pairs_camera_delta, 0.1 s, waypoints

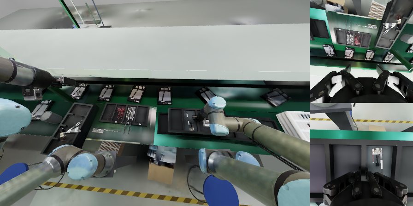R 348 145 775, 4 47 88, -100 -5 7, 15. L -451 -92 503, 3 3 100, -100 5 2, 87. Camera 916, -5 -49 -87

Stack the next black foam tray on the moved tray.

R: position x=-88 y=+8 z=+35 rotation rx=+0.1 ry=+0.1 rz=+0.1 grip=-15
